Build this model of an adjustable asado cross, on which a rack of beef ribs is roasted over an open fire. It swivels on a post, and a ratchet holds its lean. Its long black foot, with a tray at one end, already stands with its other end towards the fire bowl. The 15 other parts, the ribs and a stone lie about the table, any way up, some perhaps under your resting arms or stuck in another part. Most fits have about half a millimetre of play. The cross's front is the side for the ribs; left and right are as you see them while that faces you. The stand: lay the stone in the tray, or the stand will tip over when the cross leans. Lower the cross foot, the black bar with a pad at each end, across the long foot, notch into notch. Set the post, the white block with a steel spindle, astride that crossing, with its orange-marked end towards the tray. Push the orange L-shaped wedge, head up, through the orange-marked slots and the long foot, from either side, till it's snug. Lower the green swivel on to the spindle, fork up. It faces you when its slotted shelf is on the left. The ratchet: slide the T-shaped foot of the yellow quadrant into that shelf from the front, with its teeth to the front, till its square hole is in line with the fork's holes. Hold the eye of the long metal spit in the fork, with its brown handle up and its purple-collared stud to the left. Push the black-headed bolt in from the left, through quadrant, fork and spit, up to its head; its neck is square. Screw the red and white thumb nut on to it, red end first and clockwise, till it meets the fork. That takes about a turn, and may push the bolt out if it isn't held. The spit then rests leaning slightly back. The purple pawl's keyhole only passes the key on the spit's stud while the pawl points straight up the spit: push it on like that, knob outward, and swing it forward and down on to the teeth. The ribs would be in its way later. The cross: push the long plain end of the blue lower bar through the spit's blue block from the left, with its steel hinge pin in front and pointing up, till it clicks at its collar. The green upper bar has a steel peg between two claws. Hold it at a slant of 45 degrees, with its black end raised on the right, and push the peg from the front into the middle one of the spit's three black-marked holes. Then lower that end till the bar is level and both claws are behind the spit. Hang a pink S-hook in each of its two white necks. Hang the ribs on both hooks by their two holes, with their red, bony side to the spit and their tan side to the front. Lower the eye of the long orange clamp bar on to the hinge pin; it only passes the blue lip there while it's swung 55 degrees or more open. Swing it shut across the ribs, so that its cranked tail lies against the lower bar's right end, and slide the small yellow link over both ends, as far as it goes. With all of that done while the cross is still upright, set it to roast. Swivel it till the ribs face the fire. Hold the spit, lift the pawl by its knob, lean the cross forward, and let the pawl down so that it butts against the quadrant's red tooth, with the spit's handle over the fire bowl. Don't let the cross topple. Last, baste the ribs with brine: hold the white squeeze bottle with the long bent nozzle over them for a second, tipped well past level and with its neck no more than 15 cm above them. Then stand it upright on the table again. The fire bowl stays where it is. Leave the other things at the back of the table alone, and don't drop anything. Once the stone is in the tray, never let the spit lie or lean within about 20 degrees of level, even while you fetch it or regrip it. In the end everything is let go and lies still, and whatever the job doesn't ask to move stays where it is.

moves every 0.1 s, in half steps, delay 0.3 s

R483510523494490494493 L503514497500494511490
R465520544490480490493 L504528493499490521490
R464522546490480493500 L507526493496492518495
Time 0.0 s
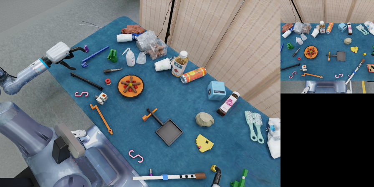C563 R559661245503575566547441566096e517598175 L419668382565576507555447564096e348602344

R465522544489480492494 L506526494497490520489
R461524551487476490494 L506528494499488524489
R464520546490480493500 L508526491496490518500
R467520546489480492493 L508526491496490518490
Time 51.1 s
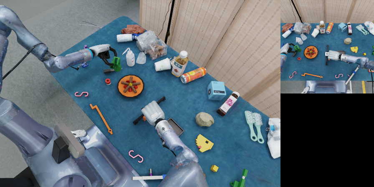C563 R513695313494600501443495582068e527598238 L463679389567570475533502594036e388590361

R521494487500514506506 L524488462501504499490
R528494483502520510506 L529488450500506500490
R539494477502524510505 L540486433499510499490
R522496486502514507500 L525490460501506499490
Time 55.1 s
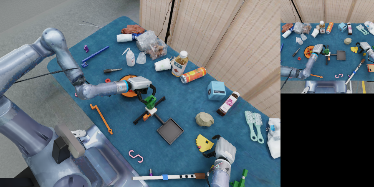C563 R583704280464589529562500578088e530609218 L511682333548571448574501568036e424603351

R499498504
R496498504
R496498504
R499498504
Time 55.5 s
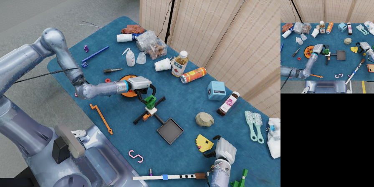C563 R584706280464589529563500578088e529611218 L511682333548571448574501568036e424603351

hold
hold
hold
hold
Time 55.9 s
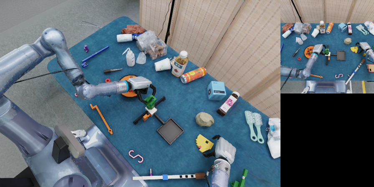C563 R584705280464589530563499578088e529611218 L511682333548571448574501568036e424603351

L503502503
L503504506500498500490
L501504504
L500504500
hold
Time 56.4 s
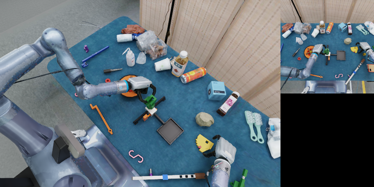C563 R584705280464589530563499578088e529611218 L511682334548571448573500568036e424603351

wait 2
L499508499
L499514499
L499512499
L500510500
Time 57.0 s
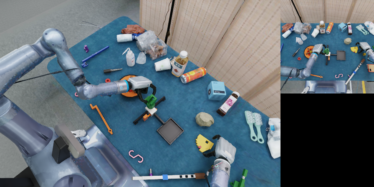C563 R584705280464589530563499578088e529611218 L511682334548571448573500568036e425603351

L500510500
L500512500
L500512500
L499508499
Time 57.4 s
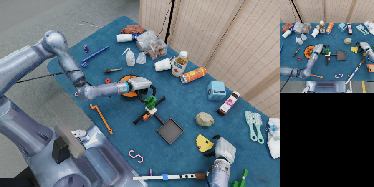C563 R584705280464589530563499578089e529611218 L511684334548571448573500568036e425605350

L499504499
hold
hold
L499508499
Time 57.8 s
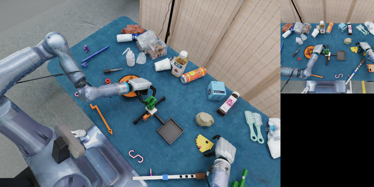C563 R584705280464589530563499578089e529611218 L511686334548571448573500568036e425606350

L499514499
L499516499
L500516500
L500512500
L499512499
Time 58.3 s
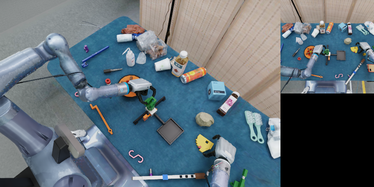C563 R584705280464589530563499578089e529611218 L511688334548571448573500568036e425608350

L500512500
L499510499
L500504500
hold
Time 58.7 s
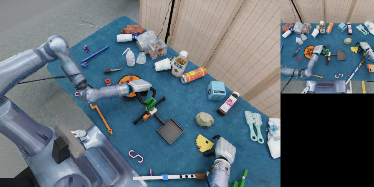C563 R584705280464589530563499578089e529611218 L511690334548571448573500568036e425609349

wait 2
R494510500499502501500
R489518500
R486520500
R490516499
